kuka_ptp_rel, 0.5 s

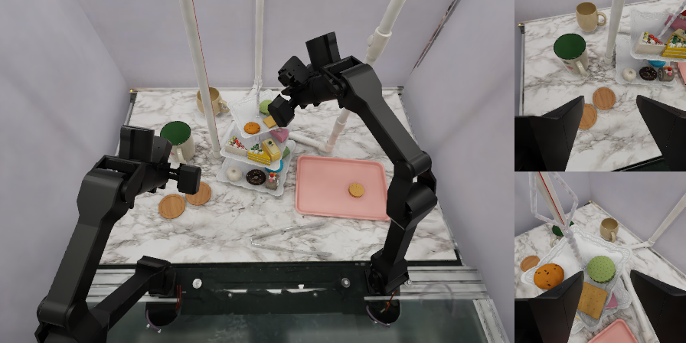R joints 29 110 122 -57 -17 -17, 414 -21 315, 45 59 -67, 79 -61 1, 55. L joints -13 55 66 -63 1 0, 238 249 251, 60 -15 -79, -24 -97 1, 62. Camera -106 44 850, 49 -1 -87, -1 -100 0

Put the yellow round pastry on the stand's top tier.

R: PTP_REL {A1 -7.16, A2 -14.68, A3 -12.16, A4 -3.25, A5 4.24, A6 4.34}
R: GRIP(65.4)
L: PTP_REL {A1 -24.20, A2 9.12, A3 -2.46, A4 13.85, A5 1.85, A6 0.40}
